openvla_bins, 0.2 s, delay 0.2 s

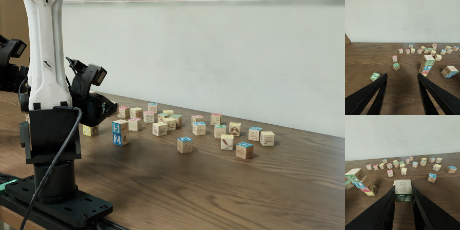R -153 -19 960, 58 0 81, 79 23 -57, 30. L -369 -90 1070, 58 5 81, 80 16 -58, 60. Camera 341, 1 -97 -25

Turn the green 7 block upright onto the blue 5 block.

127 127 128 128 128 128 48 128 128 128 128 128 128 151
